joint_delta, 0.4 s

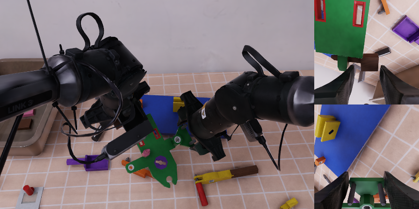R joints 37 106 -68 -1 30 97, 357 -43 79, 36 28 -89, -78 -43 -45, 50. L joints -35 108 -81 24 56 96, 384 115 117, 40 17 -90, -57 82 -10, 39. Camera 14 18 543, 68 2 -73, -1 -100 -3

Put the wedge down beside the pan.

R500500500500500500489 L507502504496492499477
